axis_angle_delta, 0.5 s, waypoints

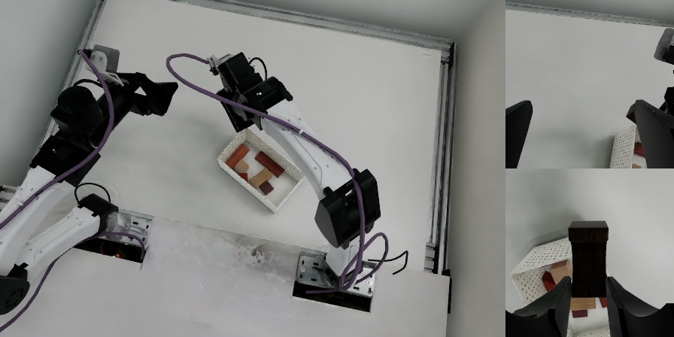R 312 10 174, 32 31 -90, 70 -71 0, 29. L 308 199 300, 94 -30 -16, -22 -91 36, 86. Camera -31 -84 998, 26 5 -96, 21 -98 0

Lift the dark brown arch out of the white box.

right position: 5.7 6.6 -8.4; rotation: 0.01 -0.01 -1.00 21.1; gripper: 1.4
left position: 0.0 0.0 0.0
